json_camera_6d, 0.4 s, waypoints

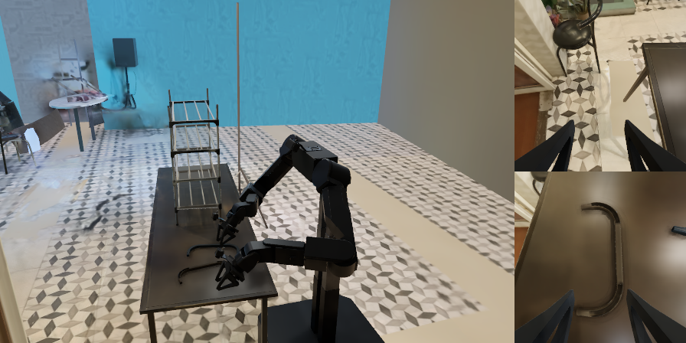R -174 327 1829, -53 85 -6, -38 -18 91, 52. L -138 405 1407, -73 68 10, -18 -33 93, 50. Base. Camera 1074, 0 -94 -34
{"right": {"position": [-0.174, 0.327, 1.829], "rotation": [-0.757, -0.501, -0.419, -0.384, -0.178, 0.906], "gripper": 0.052}, "left": {"position": [-0.138, 0.405, 1.407], "rotation": [-0.662, -0.656, -0.364, -0.181, -0.331, 0.926], "gripper": 0.050}, "base": [0.000, 0.000, 0.000]}

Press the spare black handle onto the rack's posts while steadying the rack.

{"right": {"position": [-0.174, 0.327, 1.829], "rotation": [-0.757, -0.501, -0.419, -0.384, -0.178, 0.906], "gripper": 0.054}, "left": {"position": [-0.138, 0.405, 1.407], "rotation": [-0.662, -0.656, -0.364, -0.181, -0.331, 0.926], "gripper": 0.050}, "base": [0.006, 0.017, 0.017]}
